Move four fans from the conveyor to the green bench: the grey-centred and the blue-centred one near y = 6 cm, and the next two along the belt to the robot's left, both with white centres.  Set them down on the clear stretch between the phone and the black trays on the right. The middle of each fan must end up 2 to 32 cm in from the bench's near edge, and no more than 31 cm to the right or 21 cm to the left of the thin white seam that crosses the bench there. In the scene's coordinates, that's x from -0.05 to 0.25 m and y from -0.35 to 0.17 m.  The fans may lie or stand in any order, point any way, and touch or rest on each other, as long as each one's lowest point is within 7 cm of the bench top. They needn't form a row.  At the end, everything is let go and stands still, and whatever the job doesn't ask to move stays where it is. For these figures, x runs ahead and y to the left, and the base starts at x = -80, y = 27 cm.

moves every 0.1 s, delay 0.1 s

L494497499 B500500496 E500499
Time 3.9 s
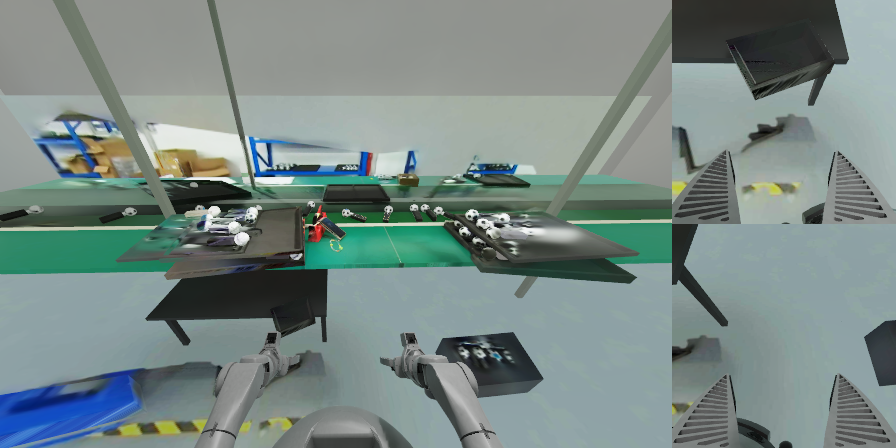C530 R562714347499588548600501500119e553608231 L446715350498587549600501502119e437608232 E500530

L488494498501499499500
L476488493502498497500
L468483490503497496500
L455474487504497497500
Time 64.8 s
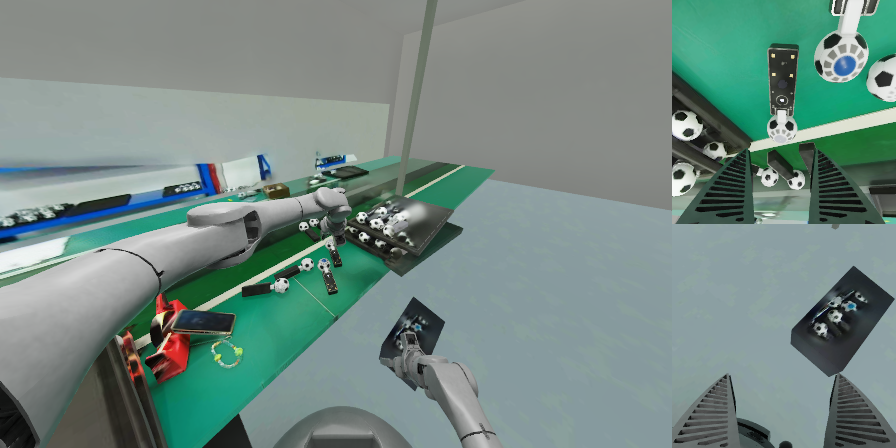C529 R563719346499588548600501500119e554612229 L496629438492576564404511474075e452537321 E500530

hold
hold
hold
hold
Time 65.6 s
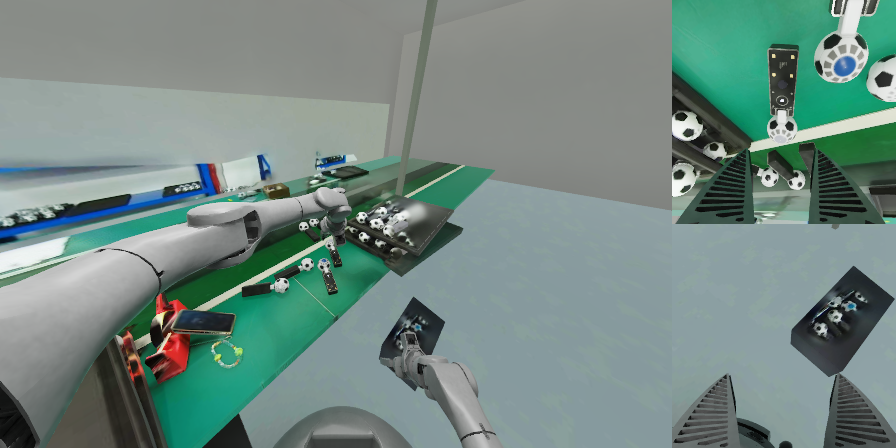C529 R563719346499588548600501500119e554612229 L496629438492576564404511474075e452537321 E500530

hold
hold
hold
hold
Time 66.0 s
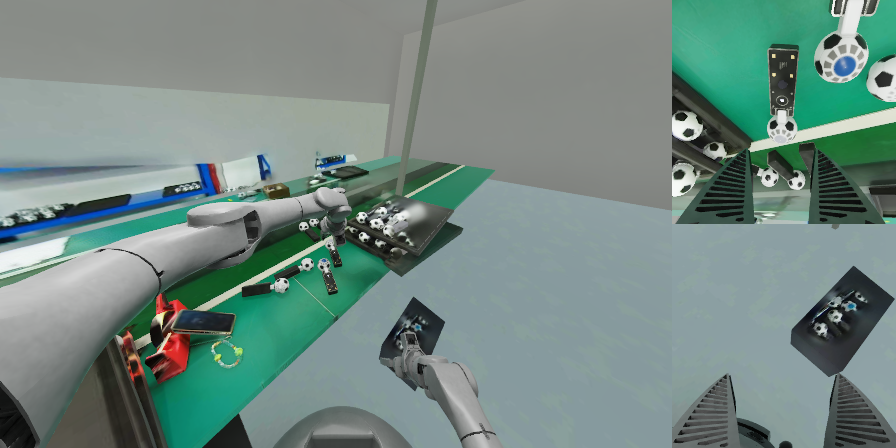C529 R563719346499588548600501500119e554612229 L496629438492576564404511474075e452537321 E500530

done
